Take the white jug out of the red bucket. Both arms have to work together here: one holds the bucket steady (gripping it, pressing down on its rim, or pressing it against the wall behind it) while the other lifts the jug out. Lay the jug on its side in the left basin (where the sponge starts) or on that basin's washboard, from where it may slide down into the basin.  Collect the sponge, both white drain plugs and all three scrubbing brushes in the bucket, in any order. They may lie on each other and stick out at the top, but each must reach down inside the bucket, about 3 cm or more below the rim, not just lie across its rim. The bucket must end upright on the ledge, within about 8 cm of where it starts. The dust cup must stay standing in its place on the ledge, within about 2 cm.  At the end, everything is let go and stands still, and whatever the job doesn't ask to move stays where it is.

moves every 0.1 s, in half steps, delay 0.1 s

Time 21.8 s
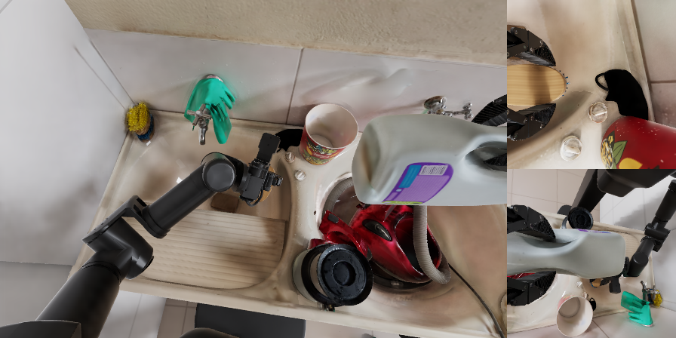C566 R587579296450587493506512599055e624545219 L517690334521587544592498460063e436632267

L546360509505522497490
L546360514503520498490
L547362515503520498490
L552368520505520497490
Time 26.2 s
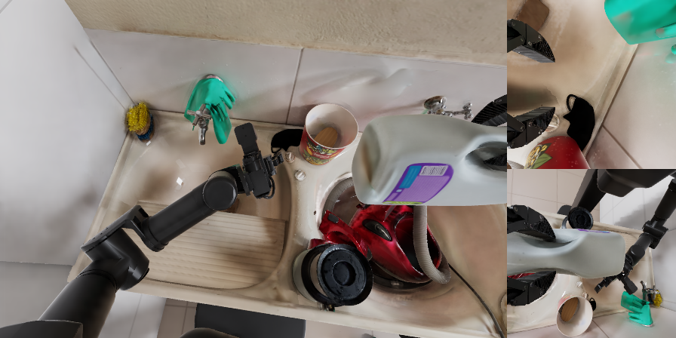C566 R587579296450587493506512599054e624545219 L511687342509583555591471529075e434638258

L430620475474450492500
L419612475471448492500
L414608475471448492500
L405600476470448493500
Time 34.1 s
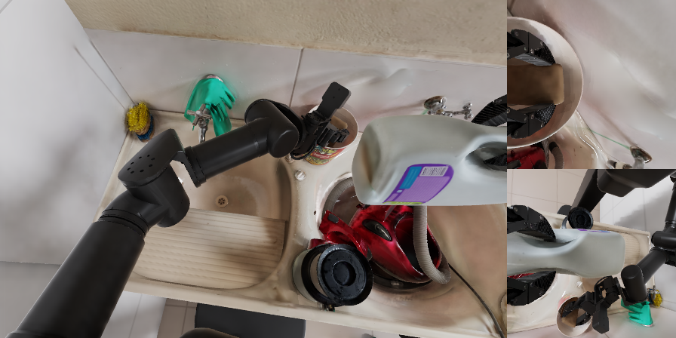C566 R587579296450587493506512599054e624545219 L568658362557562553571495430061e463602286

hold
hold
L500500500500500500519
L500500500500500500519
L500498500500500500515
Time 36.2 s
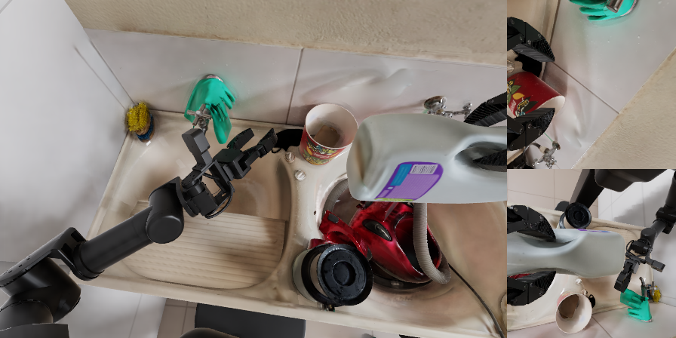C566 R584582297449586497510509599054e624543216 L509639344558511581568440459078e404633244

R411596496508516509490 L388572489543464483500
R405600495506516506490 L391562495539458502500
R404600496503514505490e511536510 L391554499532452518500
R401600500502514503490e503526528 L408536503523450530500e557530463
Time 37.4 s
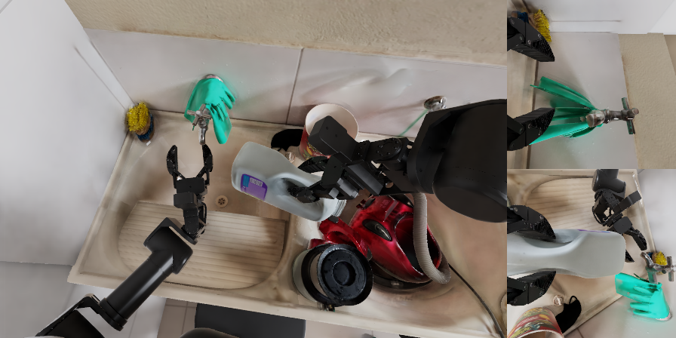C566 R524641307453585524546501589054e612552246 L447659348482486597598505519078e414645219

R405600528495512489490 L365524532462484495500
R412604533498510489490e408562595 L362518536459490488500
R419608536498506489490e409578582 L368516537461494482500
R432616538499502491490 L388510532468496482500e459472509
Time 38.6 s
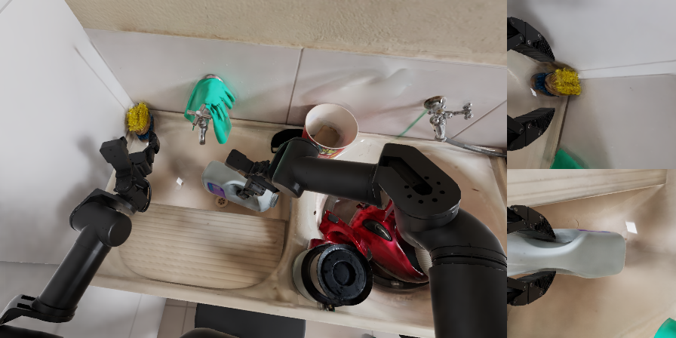C566 R494709327460590520543499590054e568596273 L409667358475530592597500526078e399636219

R498576482485502509490e484578474
R492566476482506513490
R494562475482506513490
R496536486490504506490
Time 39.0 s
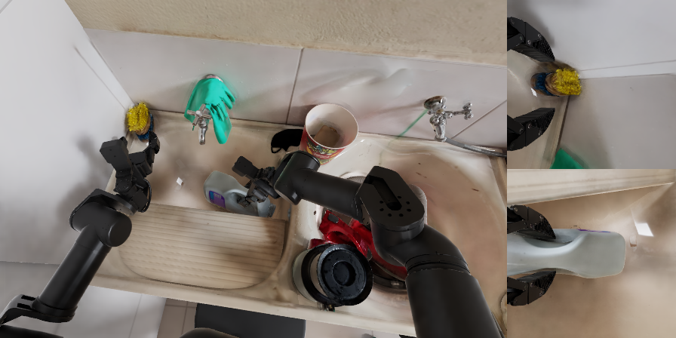C566 R493722323453588510544514589054e565607270 L409667358475530592597500526078e399636219

R501514497
hold
hold
hold
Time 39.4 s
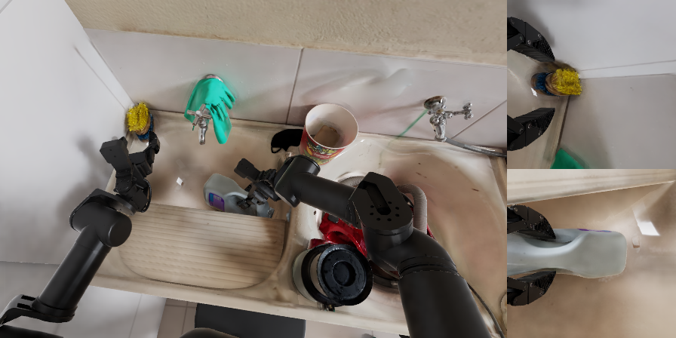C566 R493724322453588509545515588054e563610269 L409667358475530592597500526078e399636219

R500500500500498500521
R500500500500498500521
R512498523510504496518
R524496546518510491508
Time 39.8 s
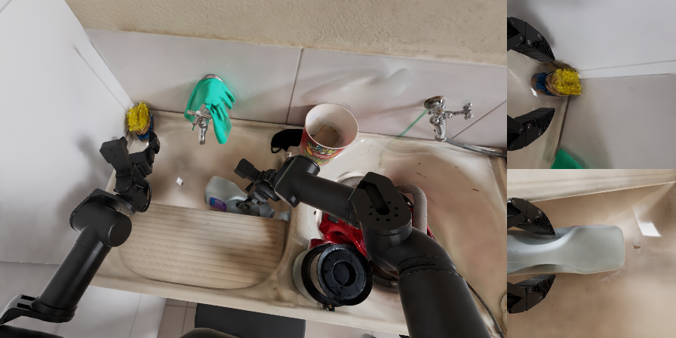C566 R493724324454588512546513588072e564610269 L409667358475530592597500526078e399636219

R531496554520512490500
R530496552520512490500e512512493
R531464523510506494500e545494496
R526432489
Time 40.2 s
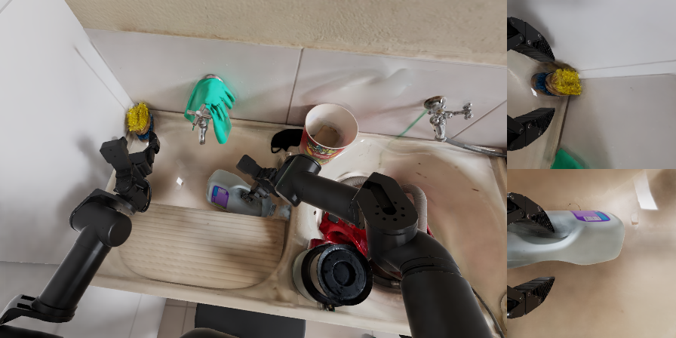C566 R500722332462589525553499585073e569608268 L409667358475530592597500526078e399636219

R537396487498514501500
R548380489497524499500
R560378494493538500500
R568380500490552499500e571484475
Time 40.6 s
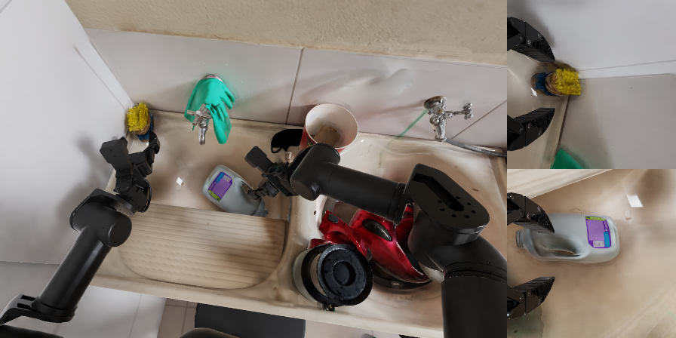C566 R510701329467590528567501574073e584601267 L409667358475530592597500526078e399636219

R579390503490556499500e566500466
R579398498489554505500
R598418498489556497500
R613432501490558492500
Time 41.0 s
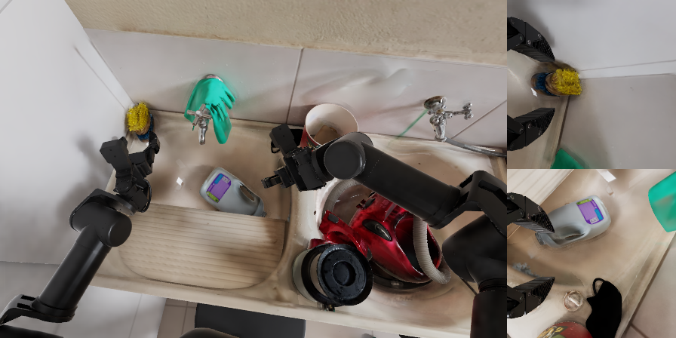C566 R525682328480593531589505545073e596599262 L409667358475530592597500526078e399636219

R599456500492550491500
R585470501494540490500e527504476
R545486500497520495500e512508488
R512498500498506501500
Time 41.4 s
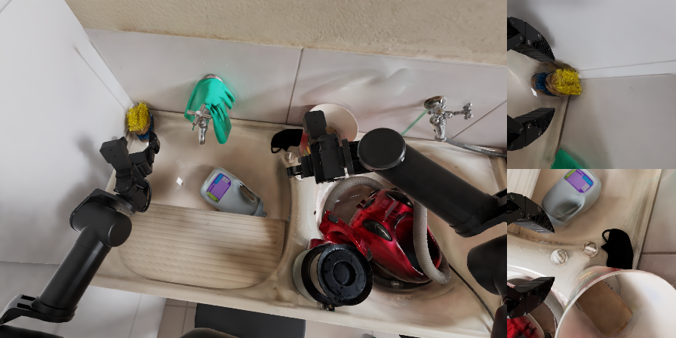C566 R544673329497595530599499514073e603597258 L409667358475530592597500526078e399636219

hold
hold
hold
hold
R499520506500500500485
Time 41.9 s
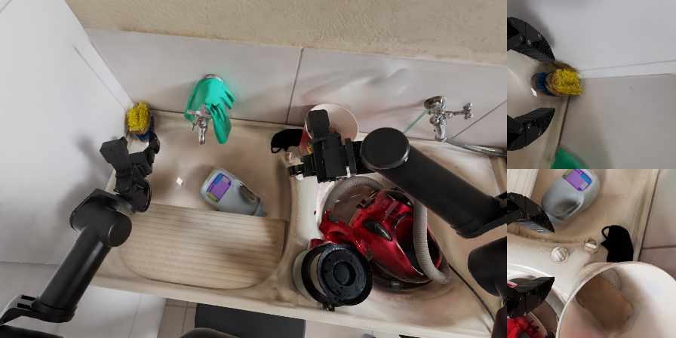C566 R544673328496595530599500513073e603598257 L409667358475530592597500526078e399636219

R497540511500500500485
R497554511498500501488
R498558513498500501495
R500554512
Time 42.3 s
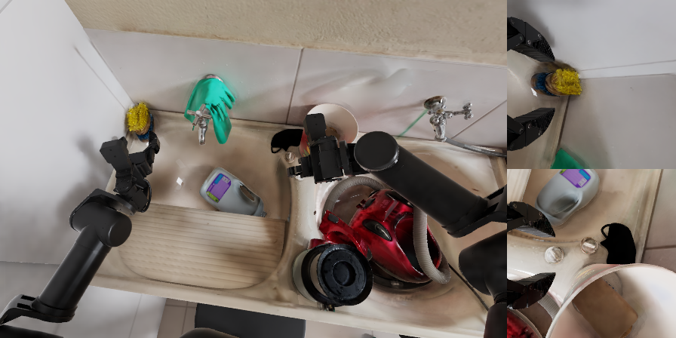C566 R543682332495595530599501514059e601601258 L409667358475530592597500526078e399636219

R498548508
R498526504
R498508501
hold
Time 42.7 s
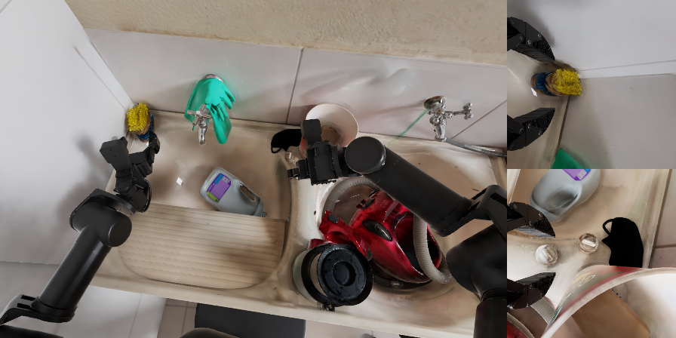C566 R543688332496596529599500514059e598603259 L409667358475530592597500526078e399636219

hold
R498500501500500500461
R498500501500500500461
R500500500500500500470
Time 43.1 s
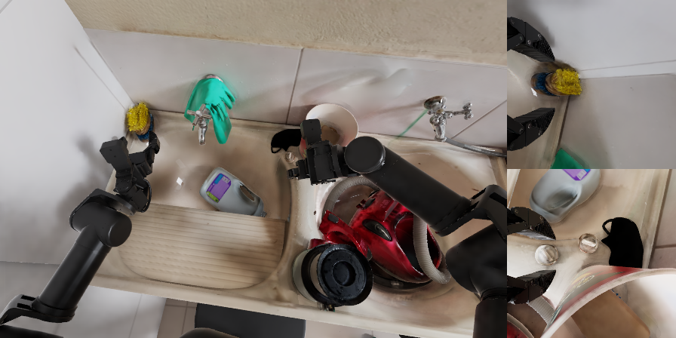C566 R543688333496596529599500514036e598603259 L409667358475530592597500526078e399636219

R500500500500500500485
R500498500500500500485
R500498500500500500485
R503476493
R503454486
R508420486502504499490
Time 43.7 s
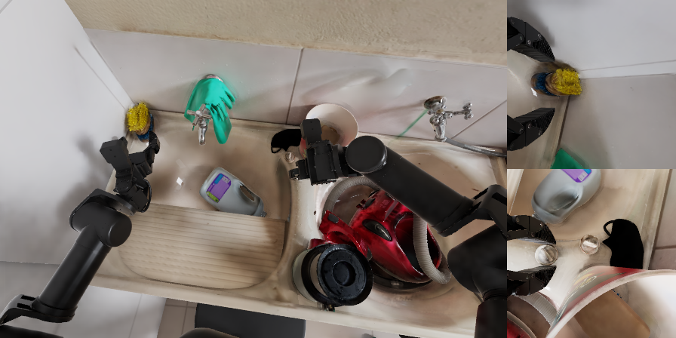C566 R543686331496596529599501513036e599602259 L409667358475530592597500526078e399636219

R509400485
R513380490502506499490
R518370491502510499490
R522364510502512499490
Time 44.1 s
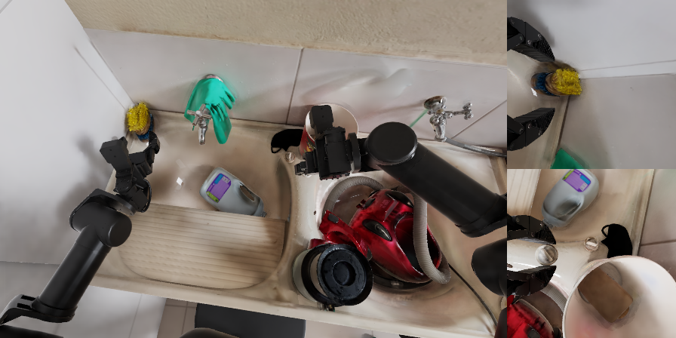C566 R545662327498596528600500508036e605593258 L409667358475530592597500526078e399636219

R529368524502512499490
R542392564503518501490
R552420592501522502490
R555488600498532501490e458460538
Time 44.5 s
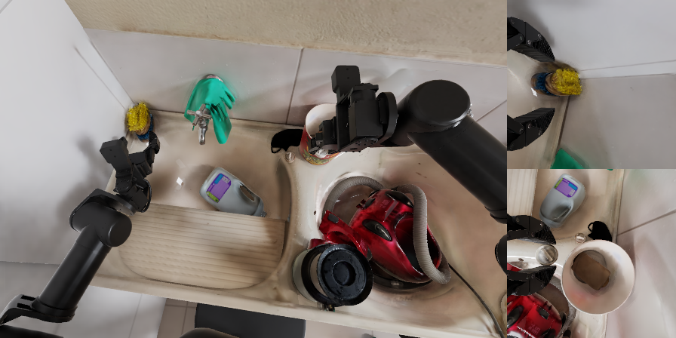C566 R553641337501596527600501496036e603584261 L409667358475530592597500526078e399636219

R551540598497540499490e449482539
R541572562498528497490
R519576535499514498490
R509580515
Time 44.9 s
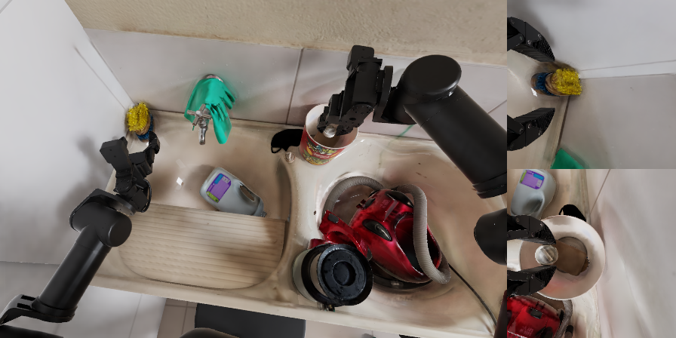C566 R560652352506596527597500477036e595583266 L409667358475530592597500526078e399636219

R504576510
R504572507
R504570507
R502542503
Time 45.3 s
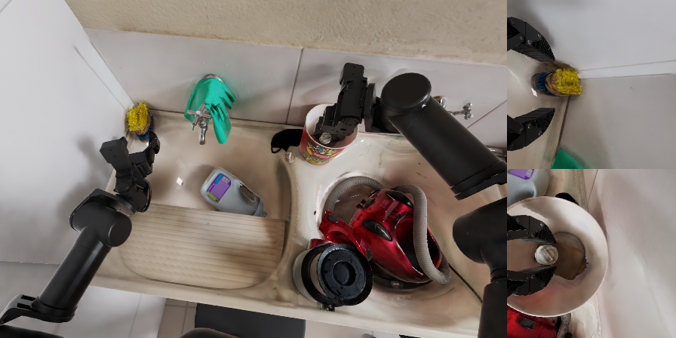C566 R561666354506596526597500477036e592587268 L409667358475530592597500526078e399636219

R501516497
hold
hold
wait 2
R500500500500500500519
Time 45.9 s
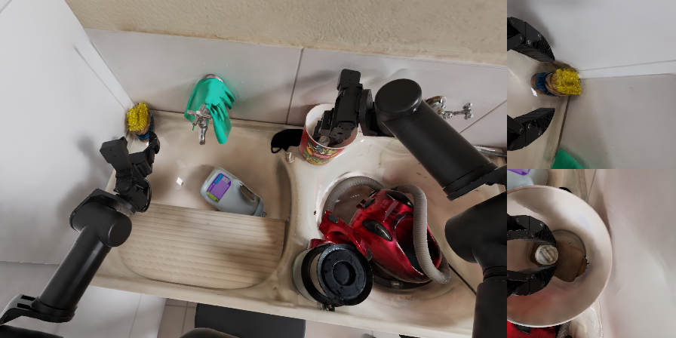C566 R561668354506596526597500477036e591589268 L409667358475530592597500526078e399636219

R500500500500500500519
R500500500500500500516
R500500500500500500507
R500472496
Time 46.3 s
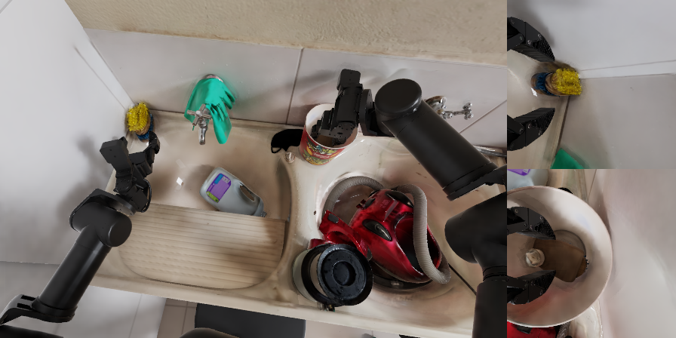C566 R561668354506596526597500477053e591588268 L409667358475530592597500526078e399636219

R499446491
R495412491
R490396487
R456396485505508509500
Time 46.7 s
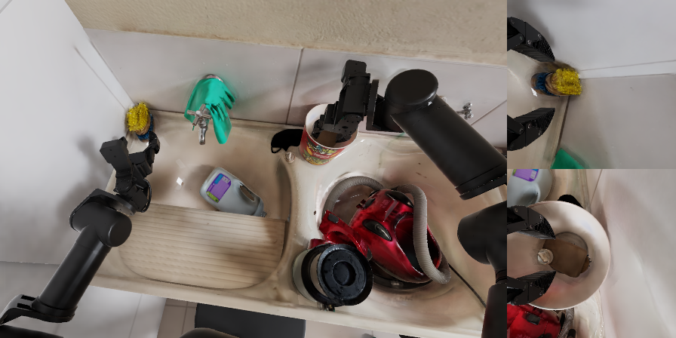C566 R560654351506597525597500476053e595585267 L409667358475530592597500526078e399636219

R428402483508516514500
R400448463508514514500
R384488449507512512500
R398552453503516505500e490524504
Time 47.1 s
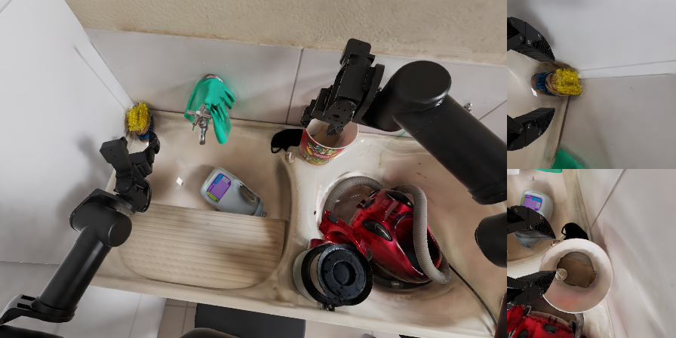C566 R542642345501595530593510465053e597585265 L409667358475530592597500526078e399636219

R420590470502520499500e469528514
R461620491495524489500
R484630508493528485500
R504614518493526485500
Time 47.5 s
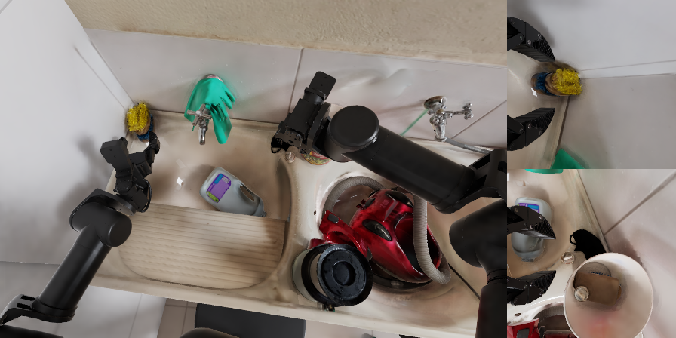C566 R532662344511595529585505448053e590591268 L409667358475530592597500526078e399636219

R508594516494520487500
R507548512499512494500
R501518502e489496505
Re498488504
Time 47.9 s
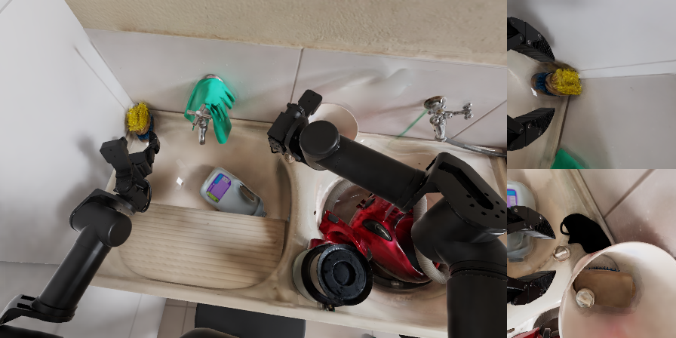C566 R533674345518595524580500440053e582596270 L409667358475530592597500526078e399636219

R502496503
hold
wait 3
R503520508500500500505 L490512525
R506540513498500501505 L481526549
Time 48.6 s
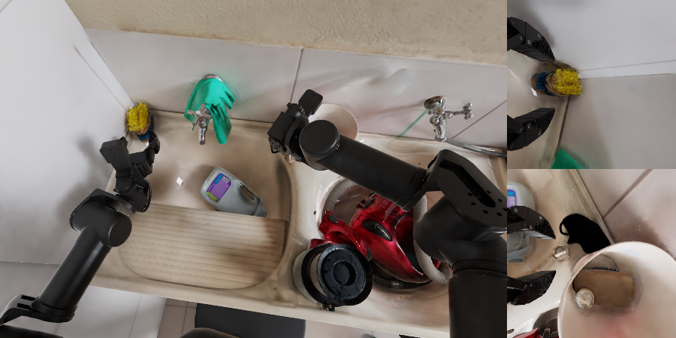C566 R533674347518595525580501441054e581596271 L408668360476531592597500526078e400636222

R512554512 L476532567499498498500
R512558512 L476534571
R511554510499498498500 L480524571
R510550508 L484520566
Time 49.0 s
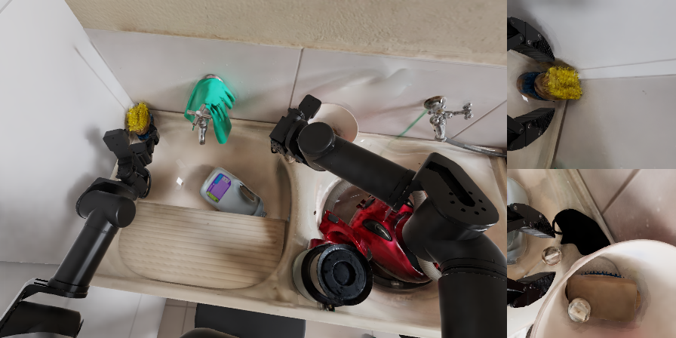C566 R535685350518595525581500441057e578599271 L403675373475531592596500526078e404638231

R507530503 L492510540
R502512499 L497502514
hold
hold
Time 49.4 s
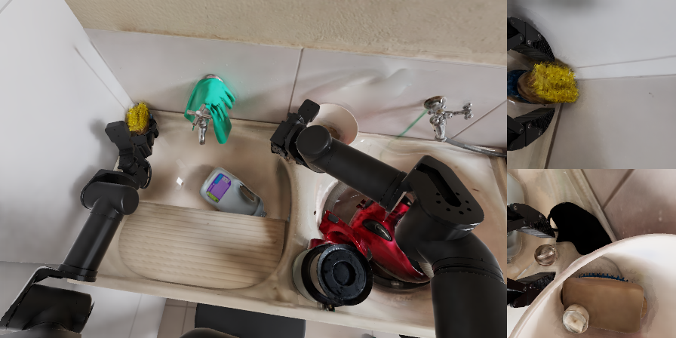C566 R536688350518595525581500441057e576600271 L402676378475531592596499527078e406638237

L503500501
L503500501
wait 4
R500500500498500501462 L503500501498500501460
R500500500498500501462 L500498500498500501460
R500498500501500502471 L500498500500500500460
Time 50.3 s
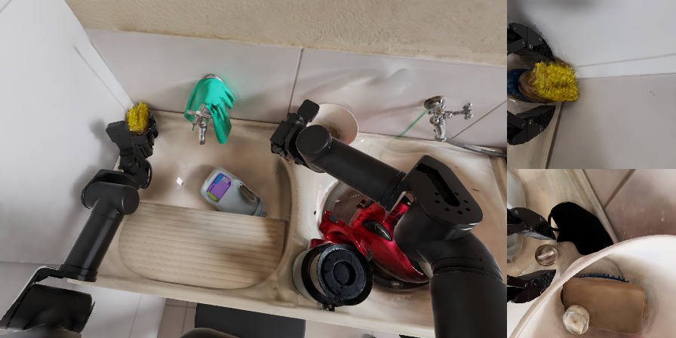C566 R536688350518595524581499441037e575600271 L403676378475532592596500526054e406638237

R500498500501500502484 L498498501500500500477
R503500501500500500484 L498496501500500500477
R503500501500500500484 L497498499500500500477
R496476493 L502474487
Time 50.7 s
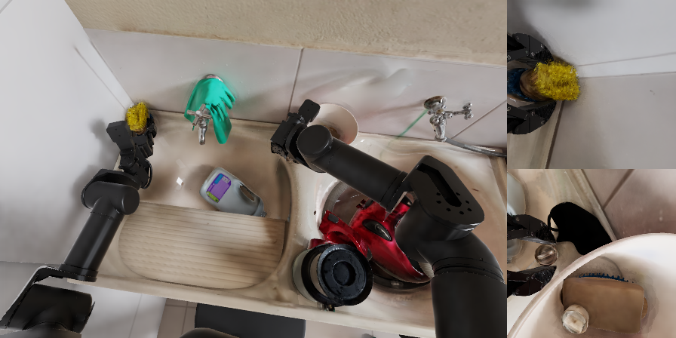C566 R536688350518595524581500441037e577599271 L403676378475532592597500526054e405638236

R490452487 L507454477
R483418484502498503490 L521436450
R478398480503494505490 L535434424
R482376483506488506490 L568456409501502502490
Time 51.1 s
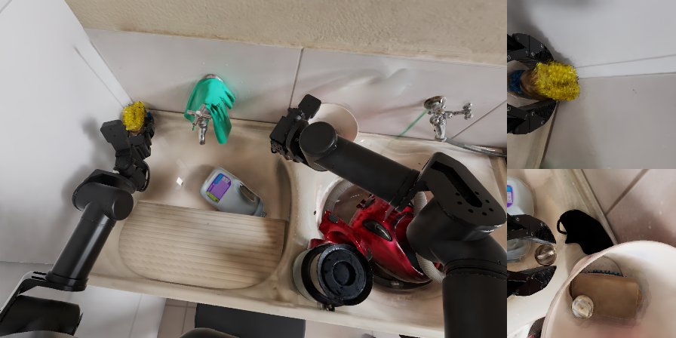C566 R534678347516596524582500442037e581596270 L406667370475532591596499527054e402637230

R489364483507486507490 L589472405502504503490
R509360488507484507490e562424485 L609492407498508504490e518518435
R524360492507482507490e559418482 L617498411498510504490e527520441
R571394515504488500490 L621496418493516504490
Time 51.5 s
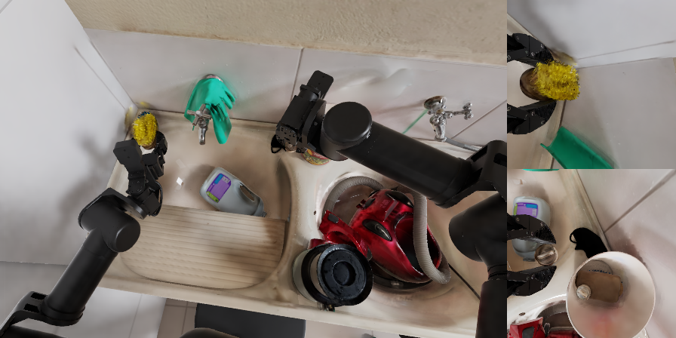C566 R533652342508596528587506451037e591585268 L423661352476531592597502524054e401638218

R606428531500492496490 L623496422490522506490
R622488542495502491490 L623488429487528510490
R622526549495506491490 L626488429484534512490
R589560537494504494490 L630480436481538512490e510508520
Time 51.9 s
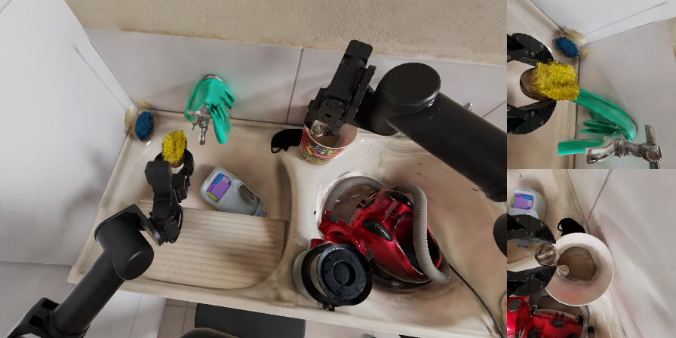C566 R555643350511596527589502455037e598577266 L451661335492539592599511504054e403639215

R556572526495504496490 L631476445481542514490e527518540
R525578513 L633464467484544512490
R515578509 L635456487485548514490
R509574506 L631442518490550514490
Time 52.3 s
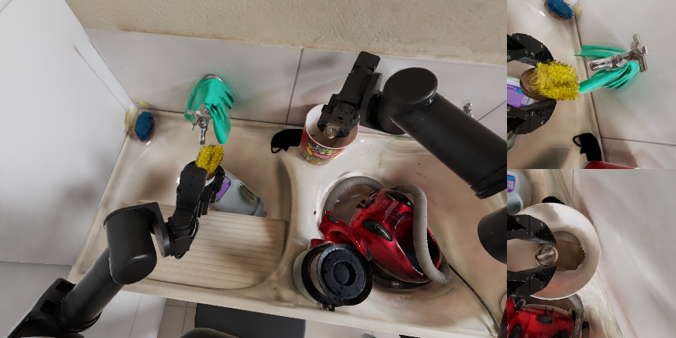C566 R563657355513596525589501454037e595581267 L478657325516554583593519469054e409640228

R509572506 L623432544493550511490
R506544501 L596438556496540509490
R503516498 L574448555499530506490
L538472531499516503490e499460567
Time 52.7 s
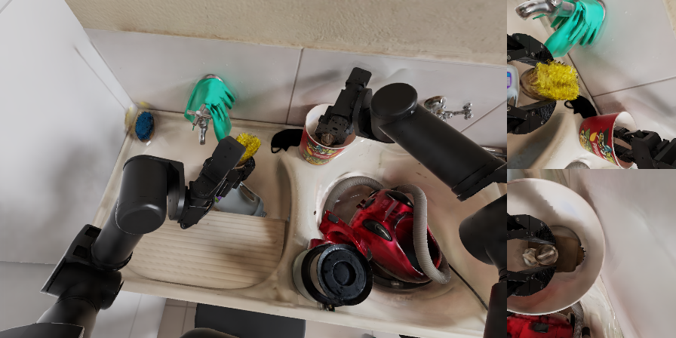C566 R564667355513596524589500454037e593585268 L498647334536559572579523442054e419638251

L512488512e489476528
hold
hold
hold
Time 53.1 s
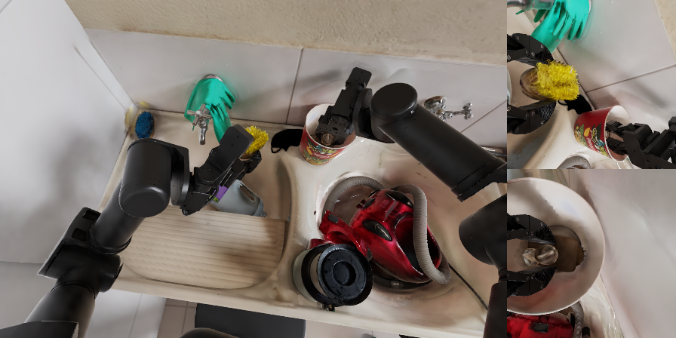C566 R564667355513596524589500454037e593585268 L500645335537559571577523441054e419634257

hold
R500500500500500500518
R500500500500500500518
R500500500500500500515
R500500500500500500506 Le472476515
